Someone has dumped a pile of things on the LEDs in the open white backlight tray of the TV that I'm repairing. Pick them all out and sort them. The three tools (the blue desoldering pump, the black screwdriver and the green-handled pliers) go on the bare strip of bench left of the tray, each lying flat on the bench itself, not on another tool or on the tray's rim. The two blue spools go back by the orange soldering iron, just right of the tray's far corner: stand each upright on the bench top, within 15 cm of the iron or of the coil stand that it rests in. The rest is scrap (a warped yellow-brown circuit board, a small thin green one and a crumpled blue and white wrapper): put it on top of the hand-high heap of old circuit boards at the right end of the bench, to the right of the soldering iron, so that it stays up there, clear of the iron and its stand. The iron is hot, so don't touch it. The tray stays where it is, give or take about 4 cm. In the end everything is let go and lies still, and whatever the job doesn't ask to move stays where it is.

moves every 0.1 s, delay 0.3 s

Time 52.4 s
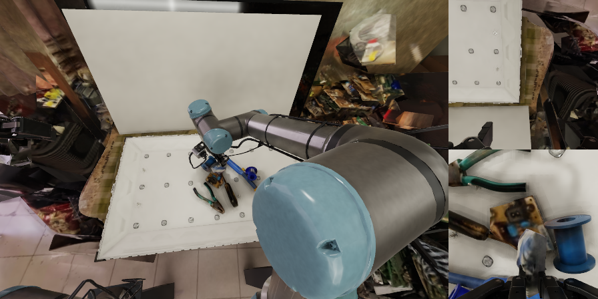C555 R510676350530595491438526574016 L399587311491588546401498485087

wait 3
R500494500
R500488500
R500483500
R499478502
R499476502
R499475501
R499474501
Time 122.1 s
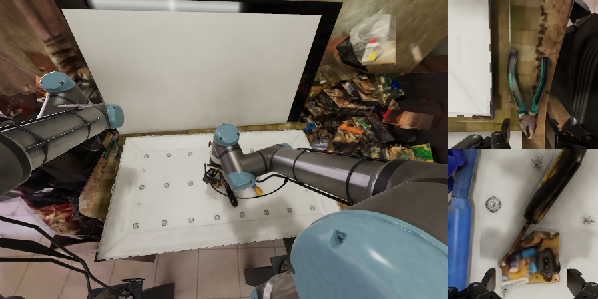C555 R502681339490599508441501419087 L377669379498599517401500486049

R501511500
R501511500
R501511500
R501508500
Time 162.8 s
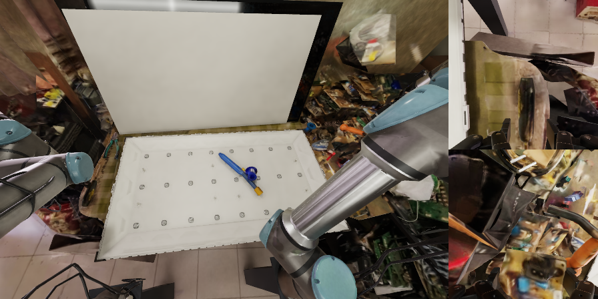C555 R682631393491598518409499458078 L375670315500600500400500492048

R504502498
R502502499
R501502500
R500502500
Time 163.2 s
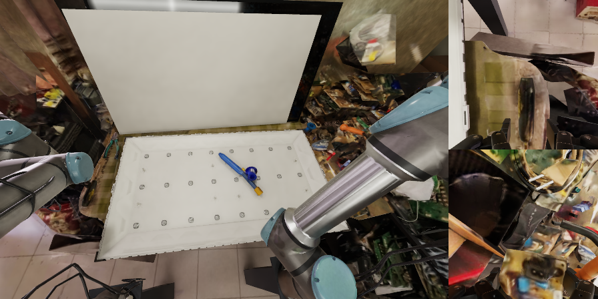C555 R688630390491598518410500456078 L375670315500600500400500492048

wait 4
R499503506
R499505511
R499507516
R499508520
R499508521
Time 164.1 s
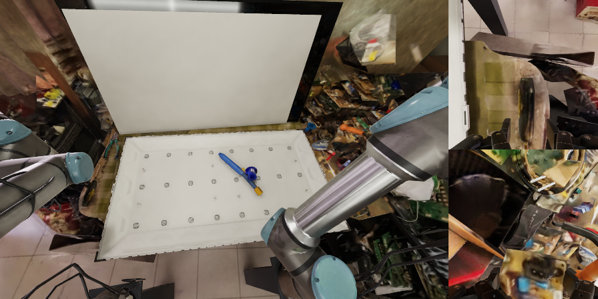C555 R689631390491598518410500456078 L375670315500600500400500492048

R499510521
R498512521
R498513521
R498514520
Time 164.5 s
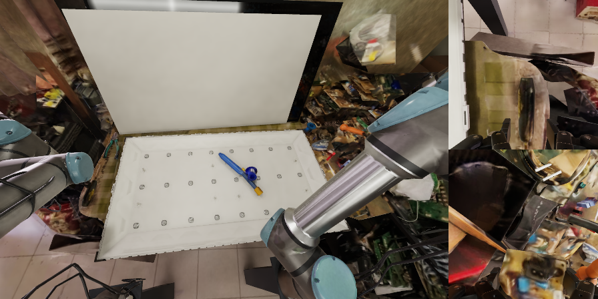C555 R688633394491598518410500456078 L375670315500600500400500492048

R499516516
R499519512
R499519508
R499520505
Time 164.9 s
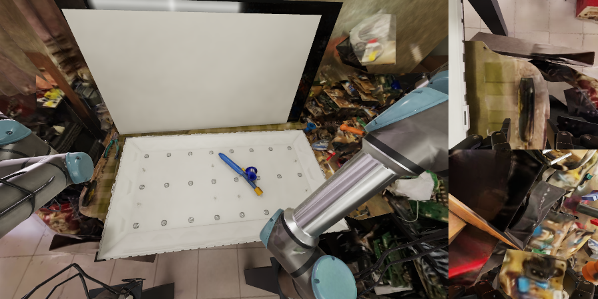C555 R688636399491598518410500456078 L375670315500600500400500492048

R499523502
R499519501
R499518501
R499517501
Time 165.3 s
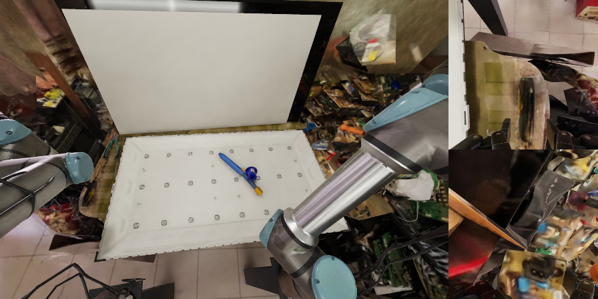C555 R688641401491598518410500456078 L375670315500600500400500492048

R499513501500500500514
R499509500500500500510
R499506500500500500510
R499503500500500500510
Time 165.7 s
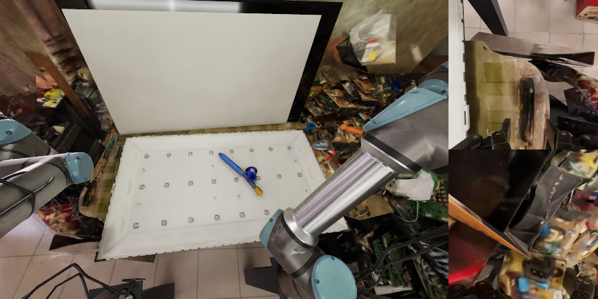C555 R688645401491598518410500456078 L375670315500600500400500492048

R499502500500500500508
hold
hold
hold
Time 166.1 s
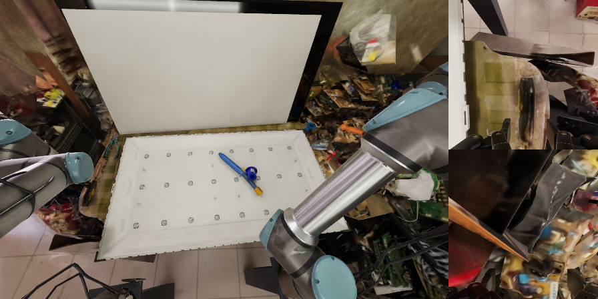C555 R688647401491598518410500456088 L375670315500600500400500492048

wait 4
R500493500
R500488500
R500482500
R501476500
R501474500
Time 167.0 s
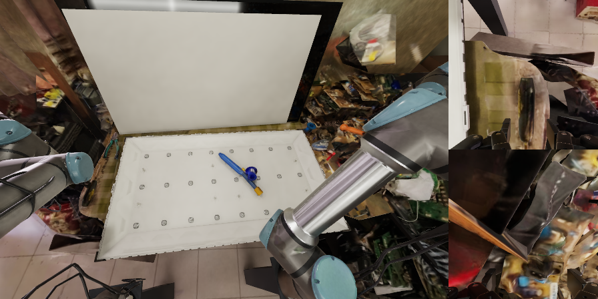C555 R688647401491598518410500456087 L375670315500600500400500492048

R501474497
R501475493
R501476489
R502476487
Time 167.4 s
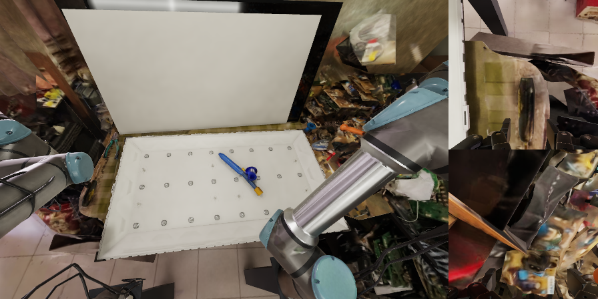C555 R688643401491598518410500456087 L375670315500600500400500492048

R503477485
R503477485
R502477484
R502479485
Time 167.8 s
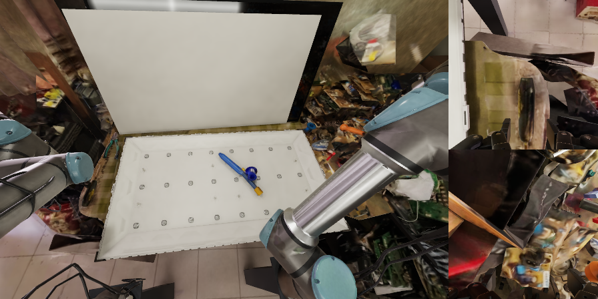C555 R687638399491598518410500456087 L375670315500600500400500492048

R502480484501500500463
R502482483500500500463
R502482482500500500463
R502482482
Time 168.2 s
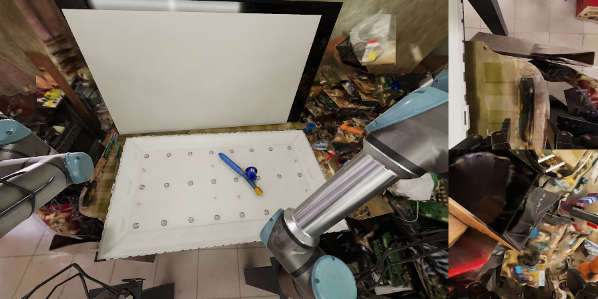C555 R688632396491598518410500456087 L375670315500600500400500492048

R501486486500500500472
R501490490500500500486
R501494494
R501496496
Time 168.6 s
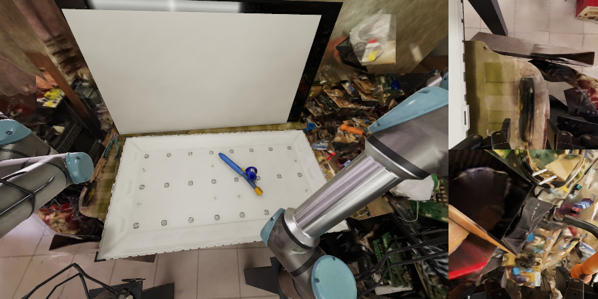C555 R688628392491598518410500456057 L375670315500600500400500492048

R501498497
R501498498
R501499499
hold
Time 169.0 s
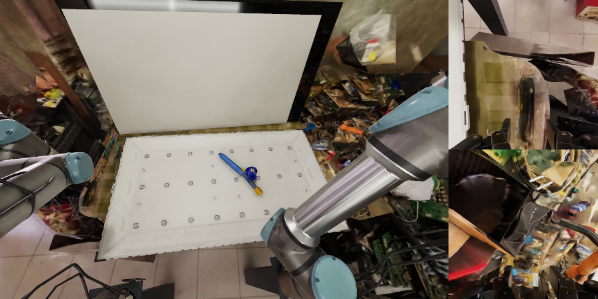C555 R688627390491598518410500456050 L375670315500600500400500492048

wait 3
R499500500
R497500501500502500500
R494501501499504500500
R490503502497507500500
R486505503496509500500
R481506503494511499500
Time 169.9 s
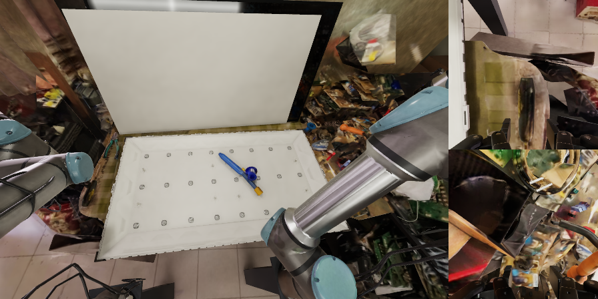C555 R688627390491598518410500456050 L375670315500600500400500492048

R477507504493514499500
R474508504493516498500
R470508504492519497500
R467509504492521496500
